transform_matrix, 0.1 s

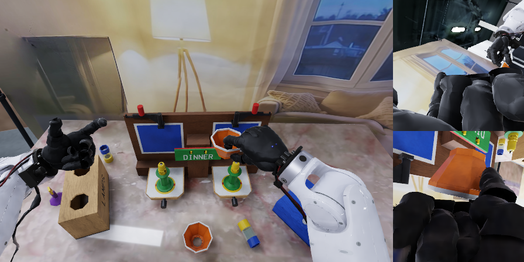R 433 -79 307, 9 75 -65, -89 -24 -40, 0, tips -4 -144 172, -6 -157 174, -18 -134 104, -4 -136 98, 14 -135 95. L 392 238 413, 2 -38 93, 42 -84 -35, 62, tips -14 112 201, -7 193 190, 1 131 108, 14 131 99, 30 132 94. Camera 84 -9 723, 71 2 -70, 3 -100 0
right matrix: 0.454 -0.886 0.090 0.433 -0.614 -0.238 0.753 -0.079 -0.646 -0.397 -0.652 0.307; gripper: 0.000; thumb: -0.004 -0.144 0.172; index: -0.006 -0.157 0.174; middle: -0.018 -0.134 0.104; ring: -0.004 -0.136 0.098; little: 0.014 -0.135 0.095
left matrix: -0.906 0.422 0.019 0.392 -0.398 -0.837 -0.376 0.238 -0.143 -0.348 0.927 0.413; gripper: 0.062; thumb: -0.014 0.112 0.201; index: -0.007 0.193 0.190; middle: 0.001 0.131 0.108; ring: 0.014 0.131 0.099; little: 0.030 0.132 0.094

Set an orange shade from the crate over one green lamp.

right matrix: 0.411 -0.903 0.124 0.443 -0.637 -0.187 0.748 -0.093 -0.652 -0.387 -0.652 0.287; thumb: -0.005 -0.143 0.173; index: -0.006 -0.158 0.174
left matrix: -0.906 0.423 0.018 0.392 -0.398 -0.837 -0.376 0.237 -0.144 -0.347 0.927 0.413; gripper: 0.064; thumb: -0.014 0.111 0.201
